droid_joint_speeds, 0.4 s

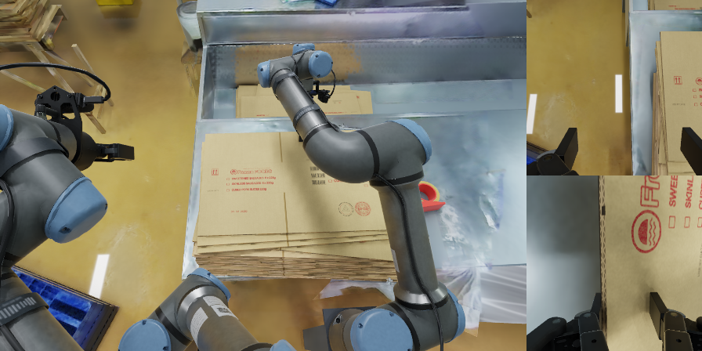R joints -75 -145 -45 -114 99 102, 670 -169 173, -58 0 -82, -82 -1 58, 43. L joints -44 -53 -111 -84 71 41, 373 326 518, 47 1 -88, 1 -100 0, 87. Camera 10 2 1047, 49 -2 -87, -4 -100 0

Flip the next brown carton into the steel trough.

[0.01, 0.22, 0.16, -0.34, 0.00, 0.01, 1.00, 0.00, 0.00, 0.00, 0.00, 0.00, 0.00, 0.00]
